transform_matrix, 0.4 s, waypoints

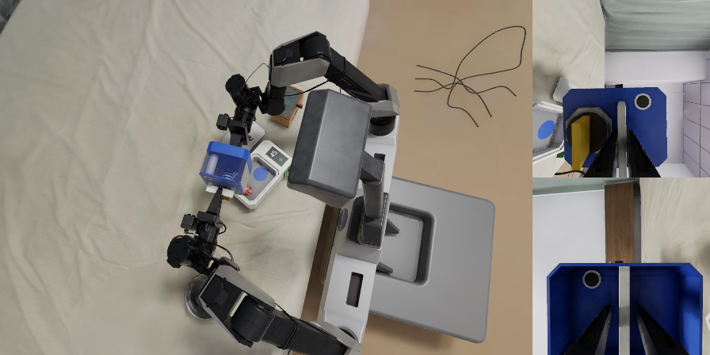R 375 -58 258, -1 100 0, -1 0 -100, 28. L 375 47 267, 0 -100 0, 1 0 100, 8. Camera 207 206 1051, 7 -28 -96, -97 -26 0
right matrix: 1.000 -0.008 -0.012 0.375 0.012 0.002 1.000 -0.058 -0.008 -1.000 0.002 0.258; gripper: 0.028
left matrix: 1.000 0.009 0.001 0.375 0.001 0.002 -1.000 0.047 -0.009 1.000 0.002 0.267; gripper: 0.008

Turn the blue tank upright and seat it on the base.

right matrix: 1.000 0.000 0.001 0.376 -0.001 0.001 1.000 -0.058 0.000 -1.000 0.001 0.258; gripper: 0.016
left matrix: 1.000 0.009 -0.002 0.374 -0.002 -0.004 -1.000 0.047 -0.009 1.000 -0.004 0.267; gripper: 0.000
